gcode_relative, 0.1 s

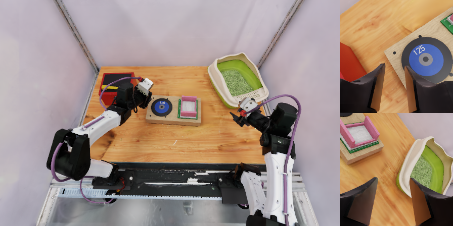R 262 -263 254, 78 56 -26, 61 -59 53, 53. L 394 152 155, 78 -47 -42, -58 -80 -18, 34. Camera -115 11 854, 50 2 -86, 2 -100 -2

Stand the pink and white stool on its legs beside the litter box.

T1 G91 G1 X1.4 Y2.5 Z1.4 A-0.8 B-1.7 C1.6 S46.0
T2 G91 G1 X-4.9 Y-13.0 Z-5.2 A1.5 B2.5 C-3.6 S34.3
